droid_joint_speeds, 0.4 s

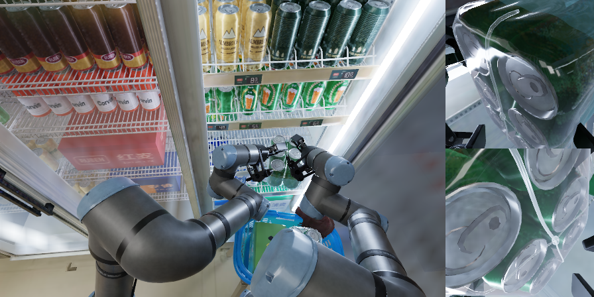R joints 58 -83 123 -173 -64 213, 634 -310 135, 75 5 -66, 53 56 64, 88. L joints 51 -62 105 -189 -106 127, 622 -222 130, 44 -72 -53, 14 64 -76, 88. Camera 73 2 890, 60 0 -80, -1 -100 0

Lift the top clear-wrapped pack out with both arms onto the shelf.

[0.06, 0.10, -0.08, -0.07, -0.07, 0.05, 0.00, 0.04, 0.09, -0.09, -0.05, -0.01, -0.04, 0.00]
